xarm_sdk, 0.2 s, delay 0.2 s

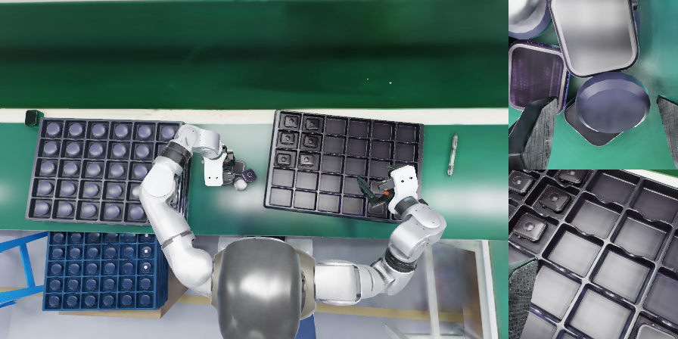R 228 -274 158, 71 33 -62, 37 -93 -6, 80. L 261 135 31, -16 -6 -98, -2 100 -6, 56. Camera 141 -2 838, 13 5 -99, 2 -100 -4
right.set_servo_cartesian([227.9, -274.1, 157.8, -174.3, -51.1, 17.6])
right.set_gripper_position(825)
left.set_servo_cartesian([260.6, 135.2, 31.3, -176.5, -9.5, -179.5])
left.set_gripper_position(577)

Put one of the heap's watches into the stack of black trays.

right.set_servo_cartesian([228.4, -202.4, 145.4, -184.7, -42.0, 47.3])
right.set_gripper_position(533)
left.set_servo_cartesian([261.7, 135.9, 27.4, -177.0, -8.9, -179.8])
left.set_gripper_position(480)
